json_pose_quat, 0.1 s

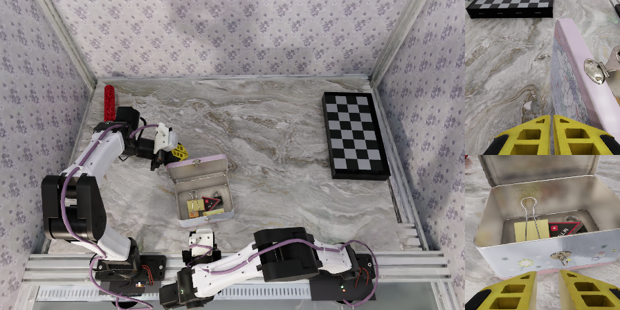R 81 94 77, 93 8 -36, 6 -100 -6, 14. L 281 147 174, 5 -90 -44, -100 -5 -2, 0. Camera -175 0 952, 51 1 -86, 0 -100 -1
{"right": {"position": [0.081, 0.094, 0.077], "rotation": [0.042, -0.825, -0.010, -0.564], "gripper": 0.014}, "left": {"position": [0.281, 0.147, 0.174], "rotation": [0.360, 0.611, -0.589, 0.387], "gripper": 0.000}}

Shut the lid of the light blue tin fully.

{"right": {"position": [0.086, 0.089, 0.072], "rotation": [0.014, -0.820, -0.023, -0.572], "gripper": 0.013}, "left": {"position": [0.248, 0.145, 0.156], "rotation": [0.370, 0.620, -0.580, 0.377]}}
